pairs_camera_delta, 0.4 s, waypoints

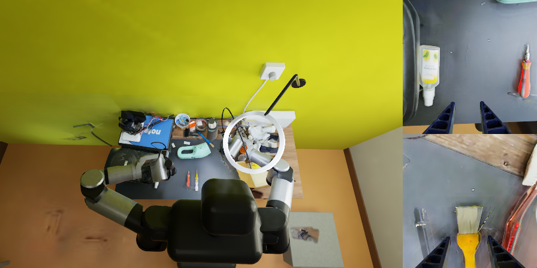R 178 110 1347, -7 10 99, 93 -36 10, 41. L -201 227 1150, -1 23 97, 100 2 1, 29. Camera 1308, 1 -36 -93

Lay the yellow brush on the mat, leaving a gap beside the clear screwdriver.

R: position x=+0 y=+1 z=-1 grip=-41 | L: position x=+0 y=+0 z=+0 rotation rx=-0.1 ry=+0.0 rz=-0.1 grip=+1
